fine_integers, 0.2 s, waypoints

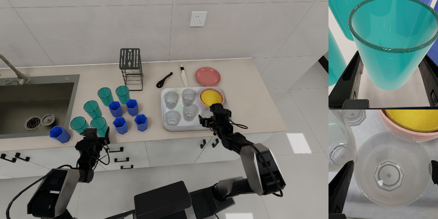R 353 -376 79, 80 -14 -58, -17 -99 0, 94. L 436 186 67, 92 -28 -27, -29 -96 0, 68. Camera -3 -3 869, 49 -16 -85, -28 -96 2
35346,-37562,7896,27153,-2340,14035,9431,43558,18604,6739,23498,-3490,17823,6803

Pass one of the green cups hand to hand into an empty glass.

34686,-36752,11244,27338,-1732,14236,10020,41212,19168,12331,22496,-4749,17583,2750
